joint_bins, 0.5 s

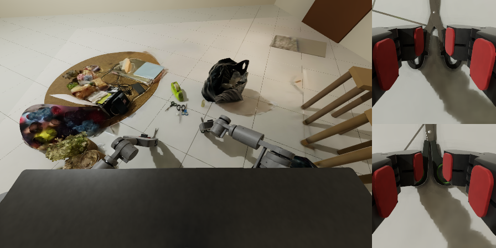R joints 135 -104 23 29 21 -48 -135, 680 -178 26, 41 6 -91, 16 -99 1, 40. L joints -82 -92 123 -94 17 64 -26, 569 288 29, 45 -9 -89, -23 -97 -2, 44. Torso joints 35. Base. Camera 139 1 960, 53 0 -85, -1 -100 0

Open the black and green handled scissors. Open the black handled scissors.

129 129 116 128 136 131 132 108 128 128 128 130 129 126 128 128 128 128 128 128
